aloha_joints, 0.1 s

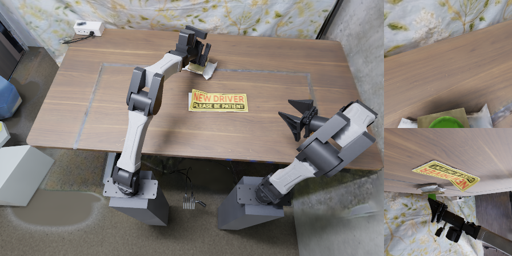R joints -48 93 64 -82 -60 69, 270 -303 194, 52 71 -47, -79 62 5, 69. L joints -19 139 113 -3 9 4, 616 16 73, 77 -43 -47, -48 -88 1, 72. Camera -177 20 850, 47 1 -88, 5 -100 1
[-0.325, 2.434, 1.978, -0.046, 0.160, 0.077, 0.97, -0.841, 1.625, 1.114, -1.431, -1.042, 1.208, 0.94]

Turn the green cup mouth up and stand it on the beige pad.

[-0.324, 2.432, 1.982, -0.047, 0.168, 0.082, 0.97, -0.841, 1.625, 1.114, -1.430, -1.042, 1.208, 0.94]
